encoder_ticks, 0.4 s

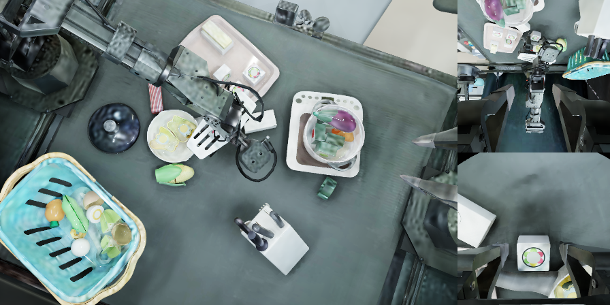R joints -2 22 11 1 57 23, 3 -52 21, 0 -1 -100, 91 -41 0, 58. L joints -10 -61 47 11 50 -14, -6 241 287, -1 -82 -57, 100 0 -1, 46. Camera 153 38 757, -16 -8 -98, -37 93 -1
2029,2300,2168,2054,2692,2314,58,1932,1351,2581,2173,2618,1894,46

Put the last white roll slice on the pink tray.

2029,2300,2168,2054,2692,2314,18,1929,1375,2589,2181,2617,1891,46
